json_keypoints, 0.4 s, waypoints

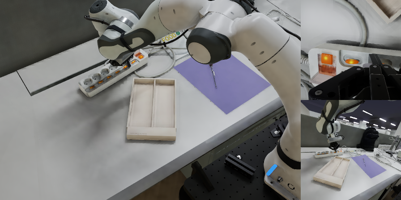R 713 166 60, 2 -27 -96, -11 95 -27, 0. Camera -228 680 1115, 53 -35 -77, -56 -83 0
{"arm": {"points": [711.0, 198.6, 175.7, 713.9, 156.2, 63.1, 711.6, 175.3, 57.6]}}

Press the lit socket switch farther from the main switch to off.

{"arm": {"points": [715.3, 200.7, 170.6, 719.8, 158.2, 58.0, 717.6, 177.3, 52.5]}}
